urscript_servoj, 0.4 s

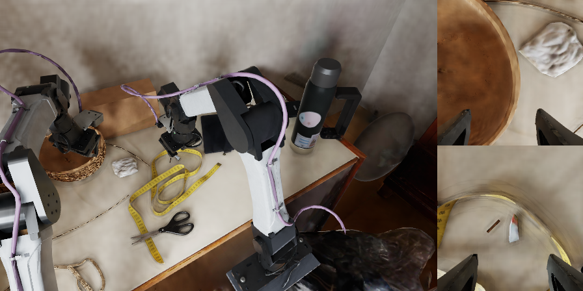R joints 5 112 73 -33 -2 -5, 422 -183 60, 32 7 -95, 18 -98 -1, 55. L joints -17 139 131 -68 3 32, 504 61 118, 23 -13 -97, -75 -66 -9, 51. Camera -137 16 712, 57 -36 -74, -52 -85 1
servoj([0.0815, 1.9466, 1.2776, -0.5754, -0.0403, -0.0848]) # right
rq_move(99) # right
servoj([-0.2960, 2.4224, 2.2899, -1.1828, 0.0568, 0.5520]) # left
rq_move(109) # left

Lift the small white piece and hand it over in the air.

servoj([0.0857, 1.9556, 1.2919, -0.5810, -0.0341, -0.0776]) # right
rq_move(100) # right
servoj([-0.3009, 2.4384, 2.2972, -1.1748, 0.0722, 0.5637]) # left
rq_move(112) # left
